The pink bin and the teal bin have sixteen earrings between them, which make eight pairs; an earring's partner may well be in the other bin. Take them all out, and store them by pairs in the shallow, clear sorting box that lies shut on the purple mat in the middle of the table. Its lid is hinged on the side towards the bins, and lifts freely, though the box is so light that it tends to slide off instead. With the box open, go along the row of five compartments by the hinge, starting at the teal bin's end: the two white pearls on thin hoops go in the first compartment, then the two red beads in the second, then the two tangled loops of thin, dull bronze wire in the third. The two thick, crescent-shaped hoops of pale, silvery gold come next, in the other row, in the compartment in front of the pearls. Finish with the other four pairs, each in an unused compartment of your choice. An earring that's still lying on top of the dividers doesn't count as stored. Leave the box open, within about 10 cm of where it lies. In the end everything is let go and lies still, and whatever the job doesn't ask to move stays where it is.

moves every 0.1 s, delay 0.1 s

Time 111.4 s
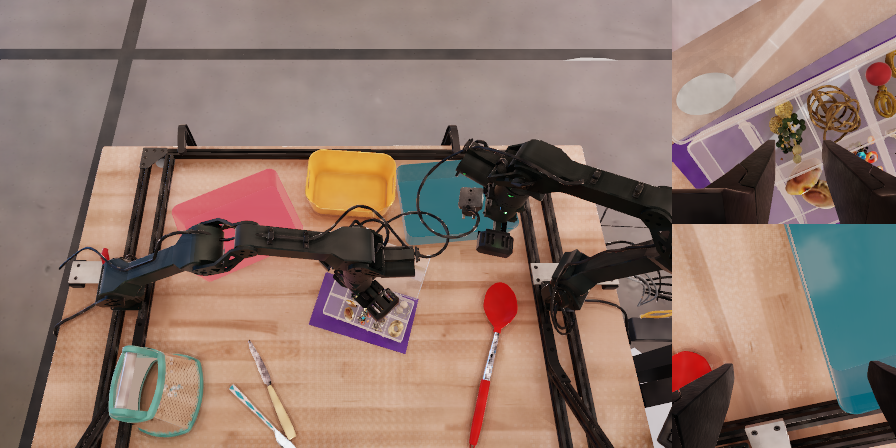C565 R576729352500600501522499597070 L510753325505600500567497426024

L494461496499493495500
L491456493498486496500
L487459492498480498500
L485471491497476502540
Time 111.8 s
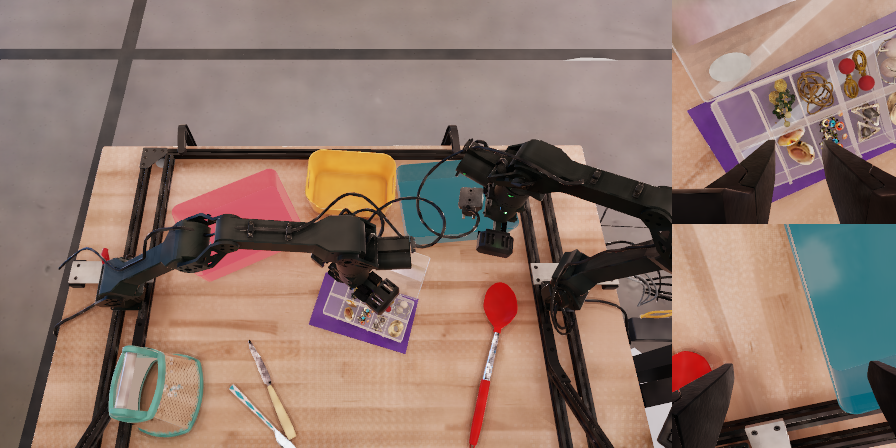C565 R576729352500600501522499597070 L506737323509600501579493439024

L485481491497476504540
L490490493498482503534
L493494495499489502514
L498497498500495501505
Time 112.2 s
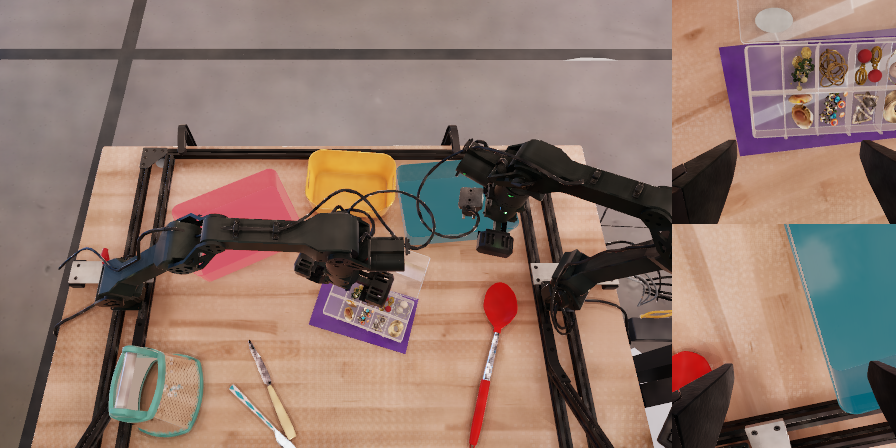C565 R576729352500600501522499597070 L502731320506600500592495462070

hold
hold
hold
hold
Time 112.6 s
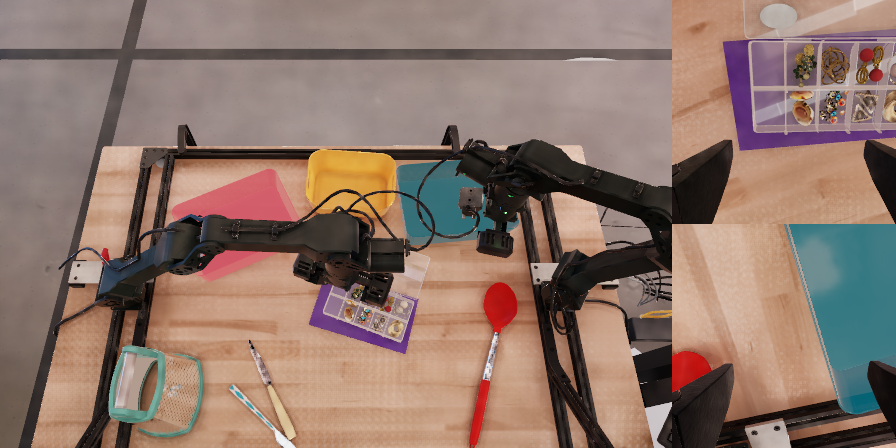C565 R576729352500600501522499597070 L502731320505600500593495463070

hold
hold
hold
hold
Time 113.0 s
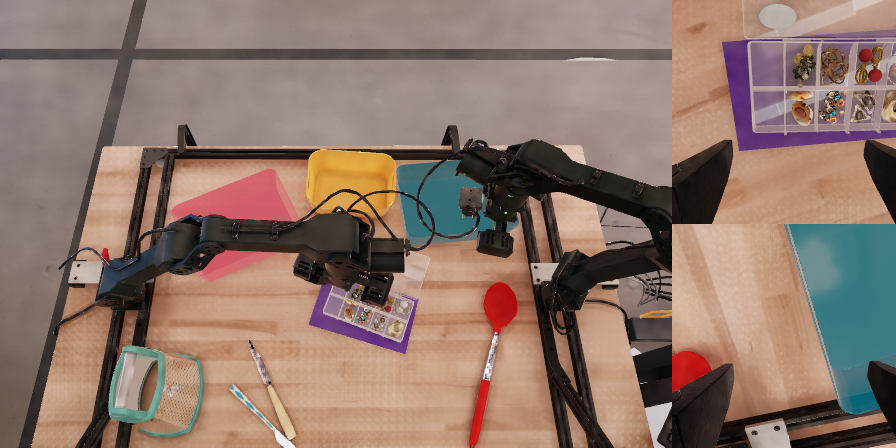C565 R576729352500600501522499597070 L502731320505600500593495463070

hold
hold
hold
hold
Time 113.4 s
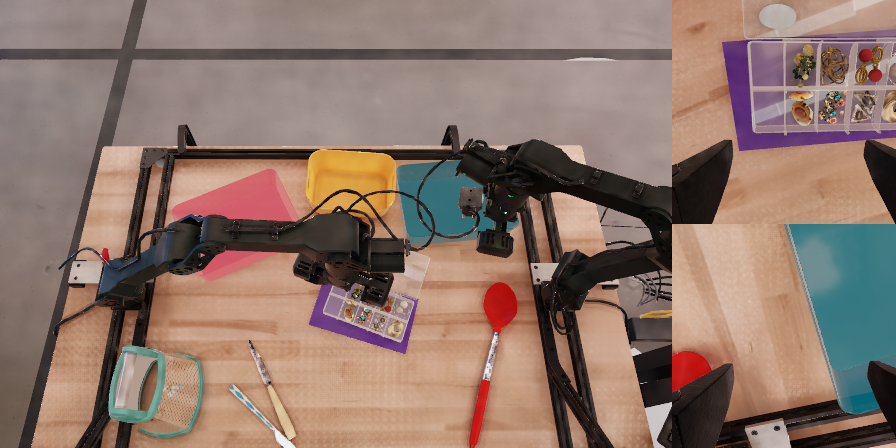C565 R576729352500600501522499597070 L502731320505600500593495463070

hold
hold
hold
hold
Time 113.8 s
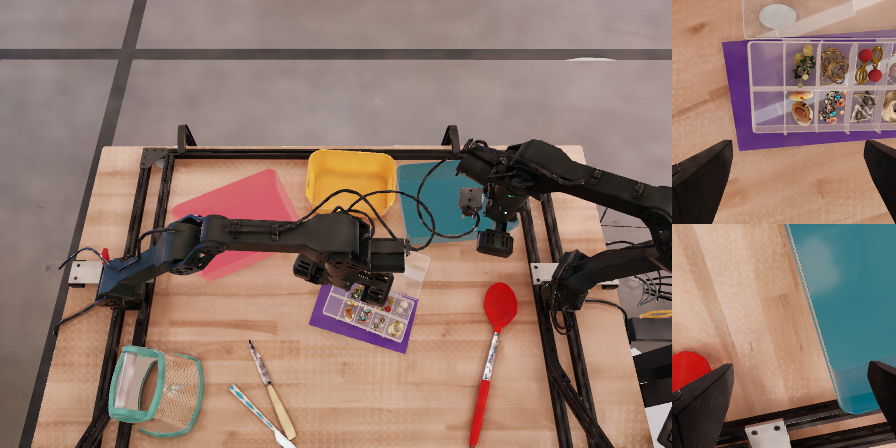C565 R576729352500600501522499597070 L502731320505600500593495463070

done
